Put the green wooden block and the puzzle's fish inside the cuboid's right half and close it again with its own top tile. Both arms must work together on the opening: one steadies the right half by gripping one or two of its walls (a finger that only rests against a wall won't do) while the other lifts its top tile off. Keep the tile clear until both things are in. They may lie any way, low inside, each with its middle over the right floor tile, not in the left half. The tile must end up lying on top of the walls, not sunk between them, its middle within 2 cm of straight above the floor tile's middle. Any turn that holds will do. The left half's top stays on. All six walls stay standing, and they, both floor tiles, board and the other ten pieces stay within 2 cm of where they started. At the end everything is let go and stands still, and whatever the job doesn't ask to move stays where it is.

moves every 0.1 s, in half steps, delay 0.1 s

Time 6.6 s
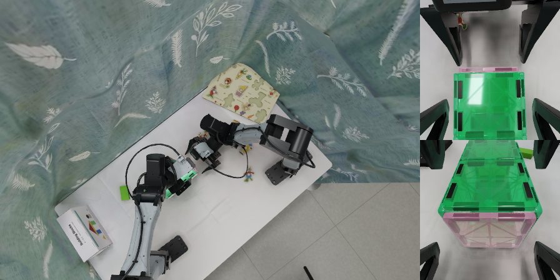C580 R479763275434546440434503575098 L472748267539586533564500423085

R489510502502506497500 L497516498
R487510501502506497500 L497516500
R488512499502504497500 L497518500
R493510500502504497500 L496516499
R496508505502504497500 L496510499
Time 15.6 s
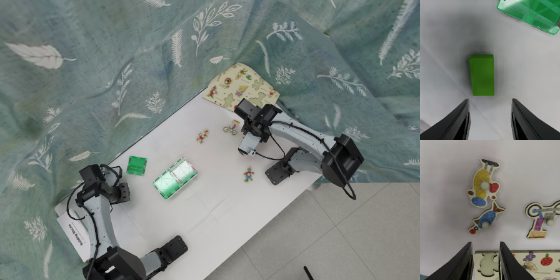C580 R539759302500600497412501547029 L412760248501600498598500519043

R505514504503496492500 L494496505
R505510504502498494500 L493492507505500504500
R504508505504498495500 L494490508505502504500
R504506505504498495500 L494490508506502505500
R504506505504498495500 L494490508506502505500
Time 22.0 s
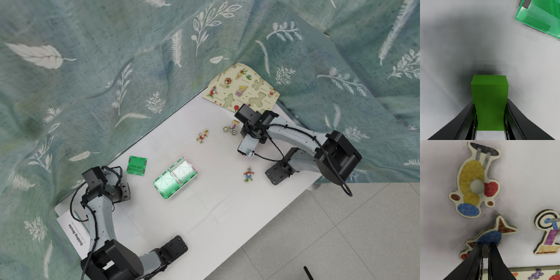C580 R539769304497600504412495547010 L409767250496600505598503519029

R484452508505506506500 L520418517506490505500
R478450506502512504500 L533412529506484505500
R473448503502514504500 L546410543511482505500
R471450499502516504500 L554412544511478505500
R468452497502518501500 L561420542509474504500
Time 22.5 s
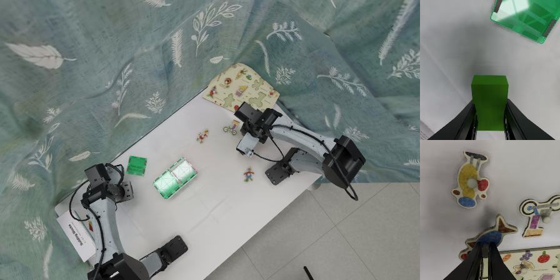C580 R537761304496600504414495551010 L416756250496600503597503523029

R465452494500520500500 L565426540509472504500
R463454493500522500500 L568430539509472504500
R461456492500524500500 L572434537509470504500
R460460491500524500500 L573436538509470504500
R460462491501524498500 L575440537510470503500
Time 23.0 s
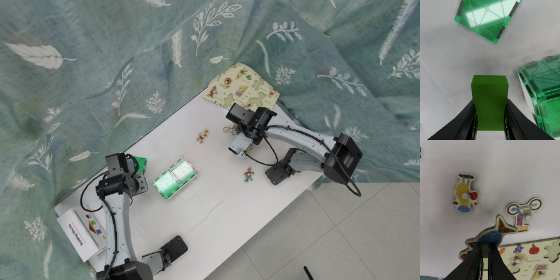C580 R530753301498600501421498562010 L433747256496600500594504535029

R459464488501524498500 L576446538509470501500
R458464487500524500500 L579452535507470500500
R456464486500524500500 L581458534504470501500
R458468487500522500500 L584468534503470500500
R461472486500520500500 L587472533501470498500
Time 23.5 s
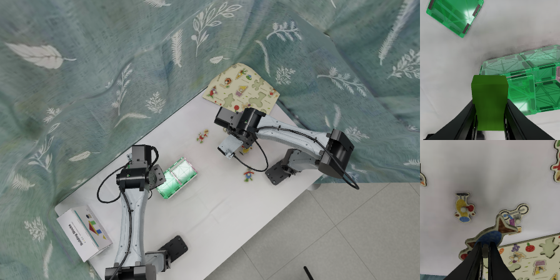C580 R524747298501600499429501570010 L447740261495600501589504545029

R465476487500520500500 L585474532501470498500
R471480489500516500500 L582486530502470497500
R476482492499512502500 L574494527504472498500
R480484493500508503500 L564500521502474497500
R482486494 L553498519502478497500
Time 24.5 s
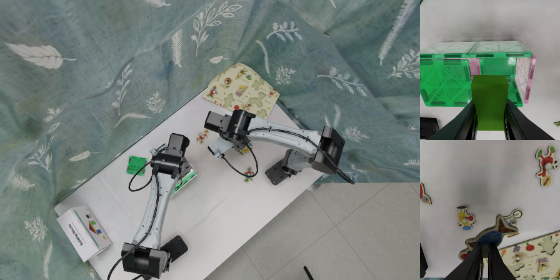C580 R518744296502600499438502578010 L468743267495600497578505562029

R492492497 L515510503
R497496498 L514516498
L514516495
L514512495
L512506497
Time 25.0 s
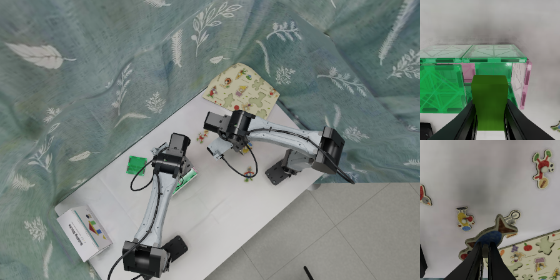C580 R517743295501600499438502578010 L468745268496600499577504563029

L511502498
L511502498
L511502498
L510500497
L506500499
hold
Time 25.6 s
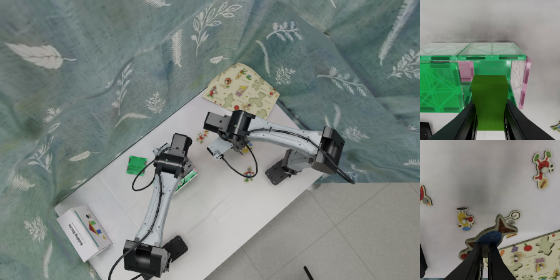C580 R517743295501600499437502578010 L469745268496600498577504563029

hold
hold
L503512500
L507522497501502498500
L505532494
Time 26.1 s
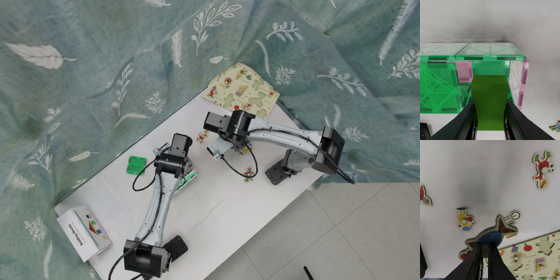C580 R517743295501600499437502578010 L470746268496600499577503563029

L501532491
L499530494
L498532496
L498542496
L499552494
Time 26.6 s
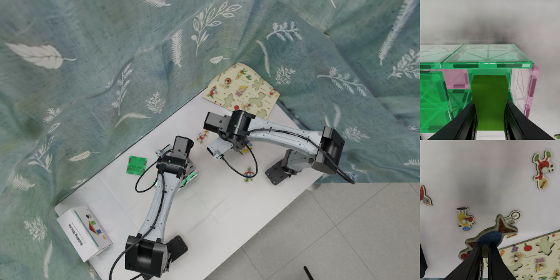C580 R517743295501600499437502578010 L470754268497600500577502563029

L497554493
L497552493
L498542496
L500536497
L500520497
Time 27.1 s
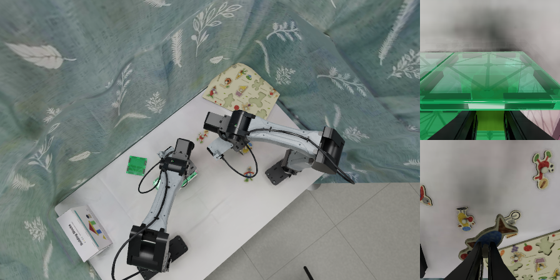C580 R517743295501600499437502578010 L470764268497600500577502563029

L498510496
L500502497499502502514
L500502497499502502506
hold
hold
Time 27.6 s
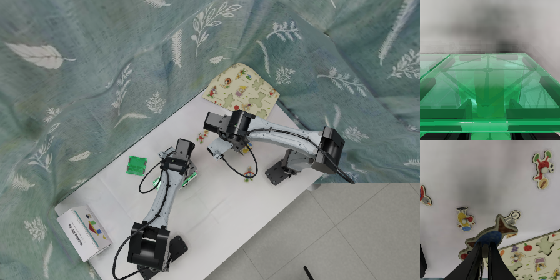C580 R517743295501600499437502578010 L471765268497600499578503563037

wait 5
L499478504508500499500
L502456511515500496500
L501440513518500496500
L501426516521500495500
L501414516517500497500
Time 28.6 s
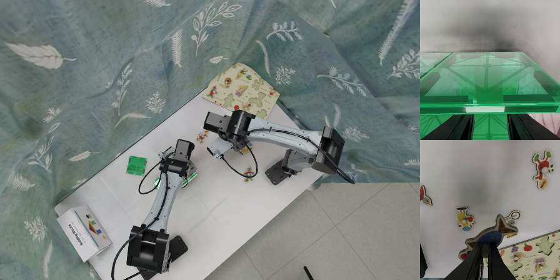C580 R517743295501600499437502578010 L471762268498600502578500563035

L503406517512500497500
L506394529515500496500
L507386532518500496500
L496394529521508498506
L484404528524514498506
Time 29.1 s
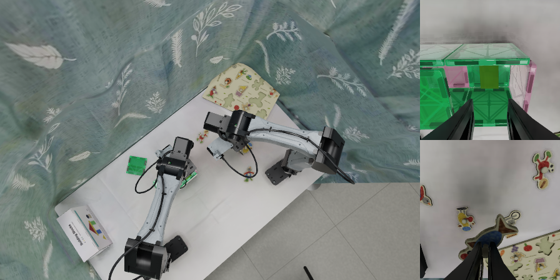C580 R517743295501600499437502578010 L471749268497600502578501563036

L457416526526524502516
L434422526529530504513
L434432524526526504506
L425446518525530506513
L421460517525534506513
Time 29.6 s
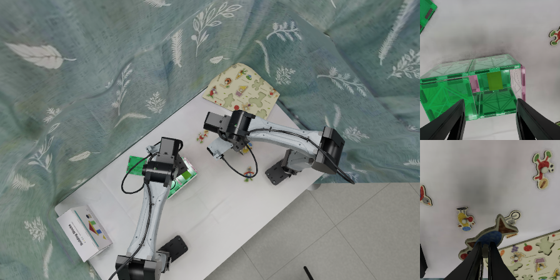C580 R517743295501600499437502578010 L463739271498599512586495551056

L426468513523530506506
R478496489 L427478509520534507513
R458490477 L424486509523536506512
R456492476 L433488508519532504506
R451494472 L440490504518532506511
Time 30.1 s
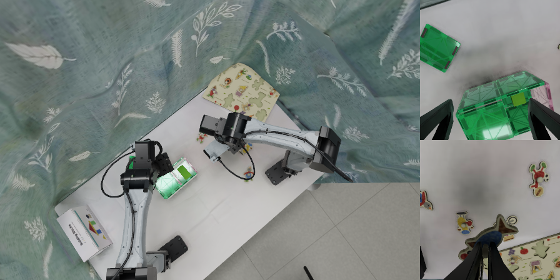C580 R511741292501600499435501576010 L446739273496597524594495535077

R442492468500506497500 L448492507519534504511
R429492461500506497500 L443494508520532502505
R448496472498508499500 L456490506518526503500
R448496472500508500500 L462494505518526503500
R443494469500508500500 L460498508520528502500
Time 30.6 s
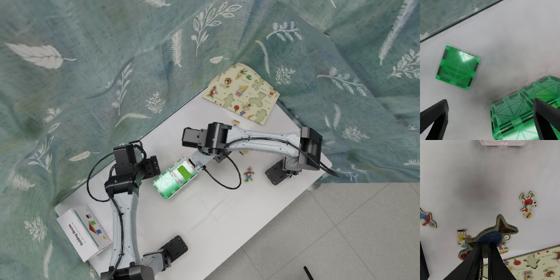C580 R500740286501600499435502576010 L437742274498595530598496520087

R428494460 L448504507520530502500
R451500472500506497500 L462498505518524503500
R448502472500506497500 L469506505518526503500
R441502469 L470516508519528501500
R425504460 L461524506519530501500
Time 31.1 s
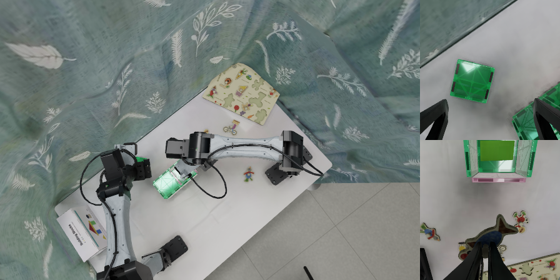C580 R486737278501600499436502577010 L428748275501592539600497505087

R450506471 L472518504514524501500
R452514475 L482528504513526502500
R452518478 L486530505513524502500
R449522475 L486534502512522501500
R459524478 L487528501510520500500
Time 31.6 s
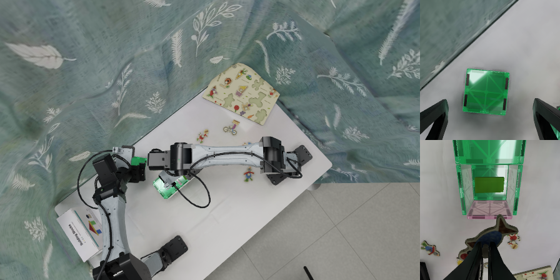C580 R475738272501600499436502577010 L423754276503589545600500492087

R467520484 L489520502511518498500
R480522490 L492514504510512497500
R491526496 L496510505507508497500
R496528499 L498508503507506497500
R497534500 L496506505507504497500
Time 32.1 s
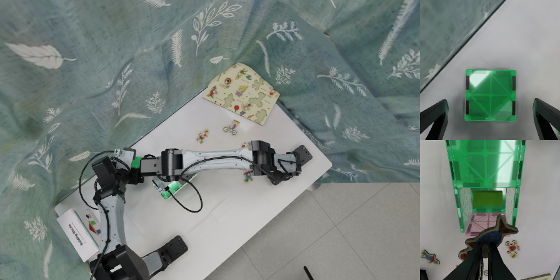C580 R470741269500600498437501578010 L422760275506588547599501484087

R503538500 L496508505507502497500
R506542499500502493500 L495508504505502496500
R506540499502502494500 L496506502505502496500
R506534499502502494500 L496500502505502496500
R508528499500502493500 L495496504505500496500
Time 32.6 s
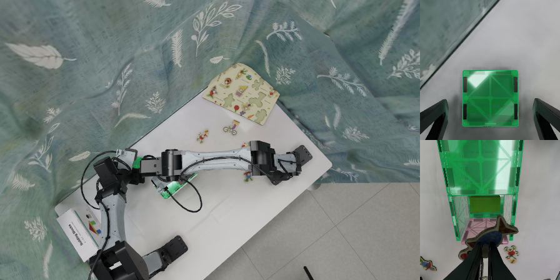C580 R469744269500600498437501578010 L422763275507588547599501483087

R508524503502502494500 L495494504507500497500
R508524503 L495494504507500497500
R508524503 L495492504505500496500
R508524503 L494490505505500496500
R506518502 L494490505507500497500
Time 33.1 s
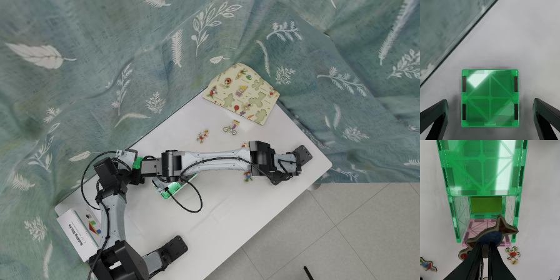C580 R470745269501600498437502578010 L422763275507588548599501483087

R503512502 L496492505
R500508503 L499492504
R500506503 L502496501
L500496500
L500496500
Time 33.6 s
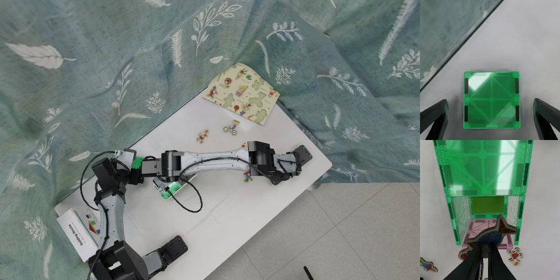C580 R470747269502600499438503578010 L421763276509587549599500483087

hold
hold
hold
hold
L499496502
L499496502
L499496502
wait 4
R498508496497496500500 L503514500
R495516494499492502500 L504528498
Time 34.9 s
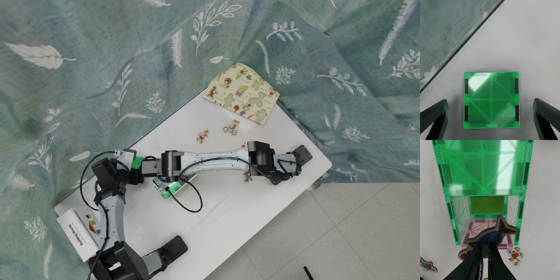C580 R470747269502600499438502578010 L421762276508586550599500483087

R497522493498492499500 L506538495
R502524494500492497500 L507544493494502498500
R502524497500494497500 L506548495492502497500
R503524500 L506554492491502496500
R503528500 L507544490491500496500
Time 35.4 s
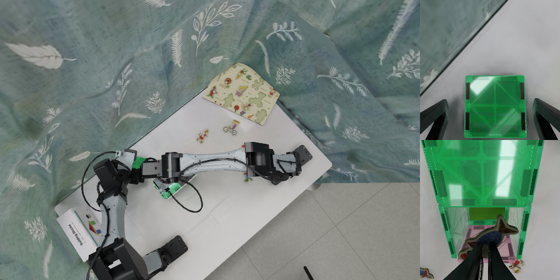C580 R470752268502600499437502577010 L421766277507585553599502483087

R503532500 L509534491491502496500
R504534501 L507524493492502497500
R504532501 L506524495494500498500
R504528501 L506524495494500498500
R503522500 L505524494492500497500
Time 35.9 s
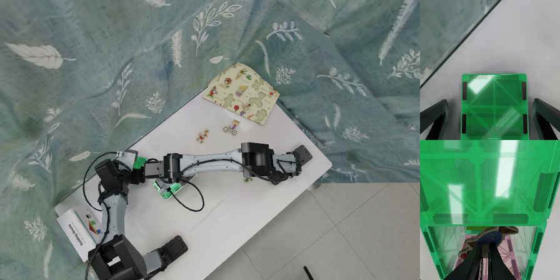C580 R470759268502600499437502577010 L421768277507585552599502483087

R503520500 L505520494492500497500
R501518498 L504512495
R503514500 L501504498
R501514498 L501502498499500502495
R500514500 L501502498500500500495
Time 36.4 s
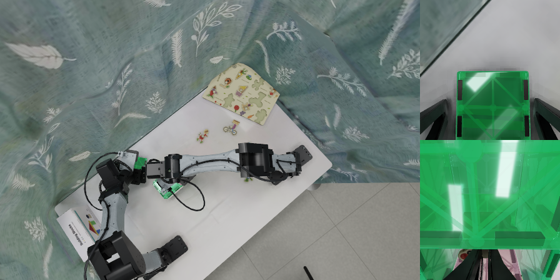C580 R470763268503600499437503577010 L421770276508586550599500483085

R500514500 L503502500500500500490
R501510498 L503500500498502499490
R501504498 L503500500500502500490
L503500500500500500490
L503500500500500500495
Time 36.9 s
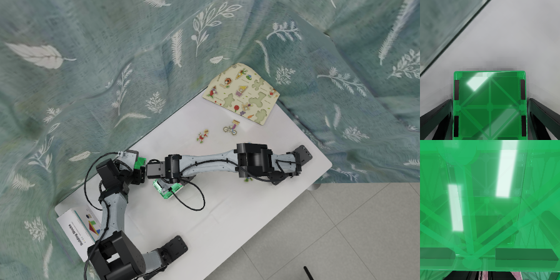C580 R470765268503600499437503577010 L421770276508586550599501483076

L503500500500500500495
R500500500499496502514 L501500498500500500495
R500500500499496502506 L501500498500500500505
hold
R500494500
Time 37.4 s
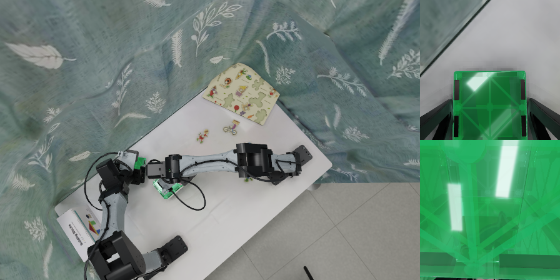C580 R470766268503600499435503576017 L421770276508586550599501483076

R500494500
R500494500
R498494499
R493470500499500509500
R488446499499502514500
R490430500498502516500
R491418499500502517500
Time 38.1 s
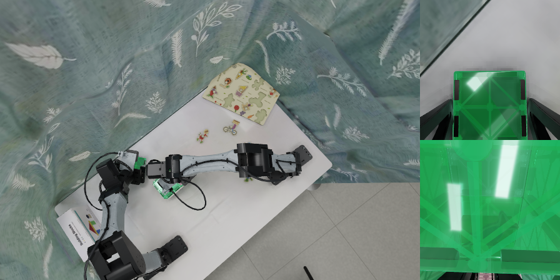C580 R470764268502600499435502576016 L421770276508586550599501483076

R488406499499502514500
R481394499499502512500
R471390499498502513500
R470404511494502518515 L498478506505500504500
R480430520492504519515 L495456514511500505500
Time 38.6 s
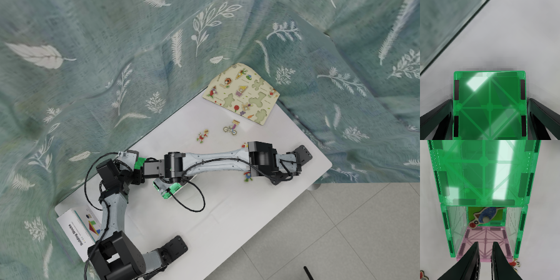C580 R468748268496600498434499576023 L422770276508586550599501483076

R492444546486506519536 L491444516514500508500
R496440574482508524529 L486432522517500507500
R499444566484506523513 L486442519514500505500
R505458565482504522530 L493438517509506504500
R505470565479502522530 L498426516509514504500
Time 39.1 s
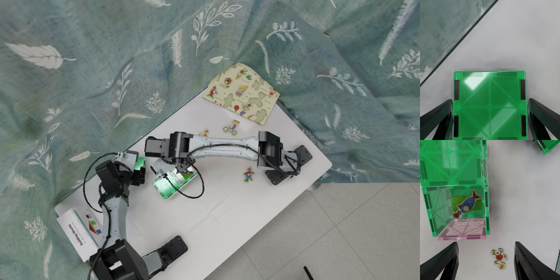C580 R467742279486599491439499579066 L423766275508585551598502482076

R507476552482500519514 L494416525514516505500
R507472559483502520511 L505396531520522507500
R506470556482502522510 L520390520518528506500
R505470555481500523505 L530390517516532505500
R505472558481502523500 L540392517519534504500
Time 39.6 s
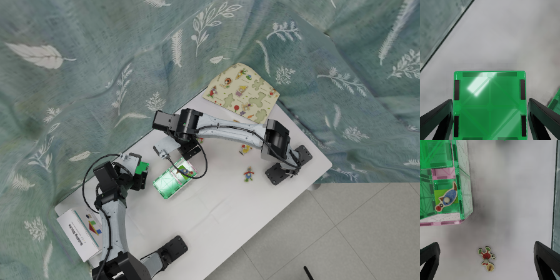C580 R467741294475595480442502582098 L428756270515588545595499470076

R505472558481502523500 L548400512519536504500
R505472551482500522500 L553408506518534503500
R503472540486500519500 L557414507518534503500
R501474530488498516500 L562420503518534503500
R499478522491498513500 L563424501516534502500
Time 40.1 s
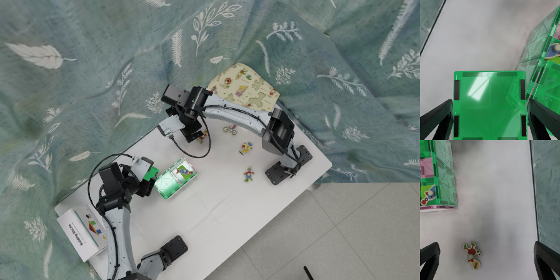C580 R468740305465589473444504583098 L441746264525588540587497450076

R498482513493500510500 L568432502516532502500
R497484508494500508500 L571438504517532500500
R496486505497500508500 L570444502516532499500
R496486505498500506500 L565460505511528498500
R498488506 L558474512511526498500
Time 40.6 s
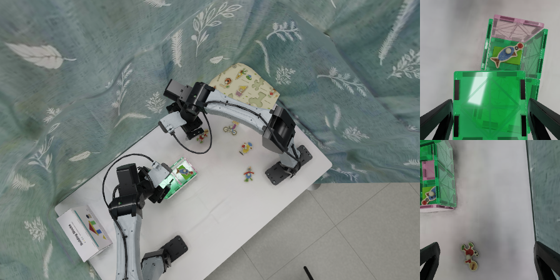C580 R468739306463588470443504582098 L455742260533588534575498434076

R501488506 L550482516511522498500
R499488504 L540486517510518497500
R498490503 L533490516508514496500
R499490502 L525496520508508496500
R499490502 L518500523508504496500
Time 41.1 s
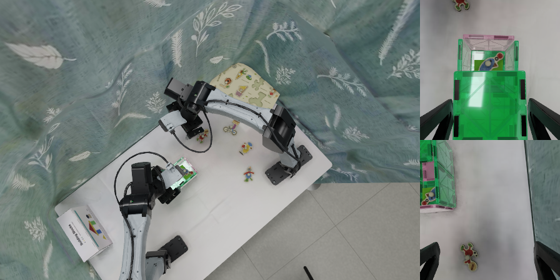C580 R468738306462587469443504582098 L464742259537588531566499424076

R499490502 L513504519505502496500
R499492502 L512506518
R497492500 L510504520
R499492502 L510504520
R499492502 L506500519
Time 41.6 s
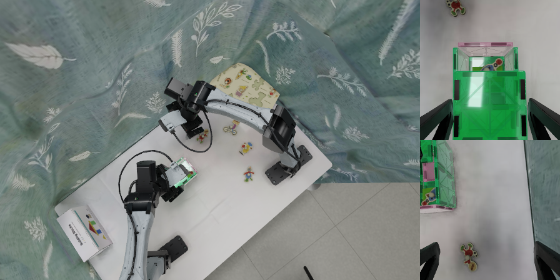C580 R468738307461587469444504582098 L466745260538587531564500423076

R500496500 L503496517
R500496500 L501494516
L501492516
L499492514
L501492513
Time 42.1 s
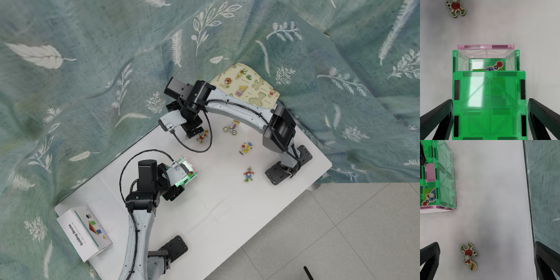C580 R468738307461587469443504582098 L467745261538587531564499423076

L500490510
L500490510
L500490510
L501490508
L500490507
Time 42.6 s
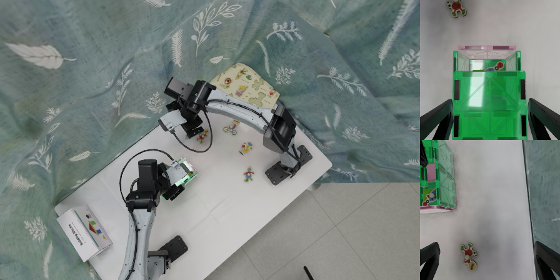C580 R468737307461587470443503582098 L467746262538587531565499424076

L500490507
L498492506
L499496502
hold
hold
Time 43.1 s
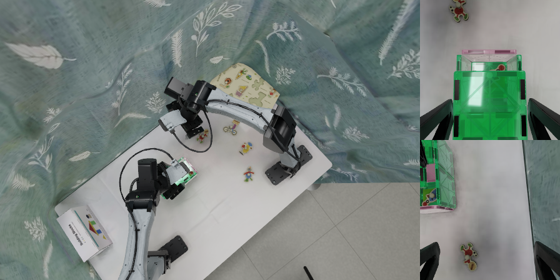C580 R468737307461587470443503582098 L467744263539586533564500424076

hold
L510504507
L518508516500502500500
L522512518
L519516514
L516516509
L511516508
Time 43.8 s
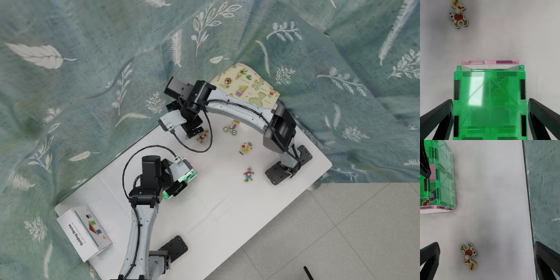C580 R468737307461587470443503582098 L470746266540586533564500423076

L506514505
L503518500
L501522498
L501526496
L501528491495502504500
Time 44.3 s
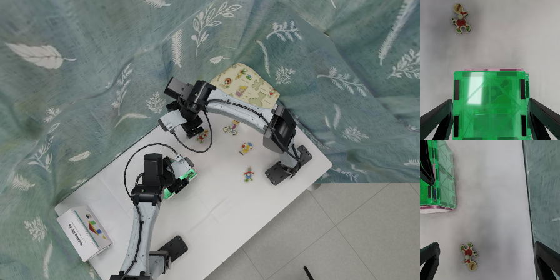C580 R468737307461587470443503582098 L471747268540585535564501423076

L501526486492502504500
L500526483492502504500
L501522486492502504500
L502522484492502504500
L501522486494502505500
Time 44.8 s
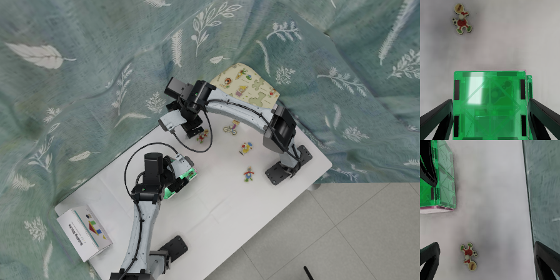C580 R468737307461587470443503582098 L471747268540585534564501423076

L499518484495502504500
L498516486
L497510490
L498504496
hold
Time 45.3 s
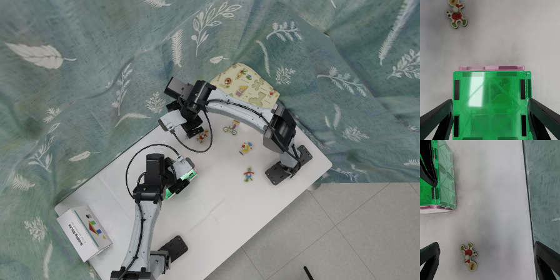C580 R468737307461587470443503582098 L471750267539586532564500423076

hold
hold
L501500498500500500518
L501500498498500499518
L501500498498500499510
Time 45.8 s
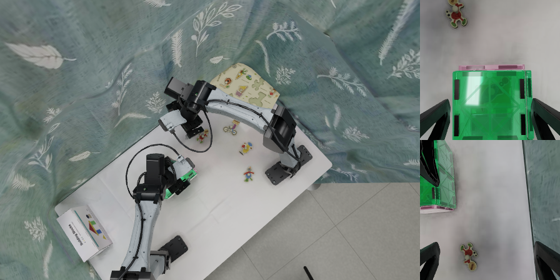C580 R468737307461587470443503582098 L471750267539586532563500423088

hold
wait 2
L500478503508500499500
L502456504516500499500
L500442503518500498500
L500432503518500498500
